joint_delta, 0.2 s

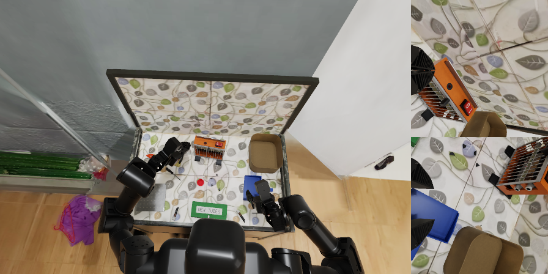R joints 0 -54 -1 -148 -123 67 -74, 326 -186 160, 59 20 -78, 39 -92 6, 41. L joints -31 35 -9 -138 35 88 -18, 504 135 243, 66 -50 -56, -68 -71 -16, 0. Camera 51 26 1262, 44 2 -90, 5 -100 0

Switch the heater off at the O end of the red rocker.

R458465586502449477457499 L415554419560573463510500
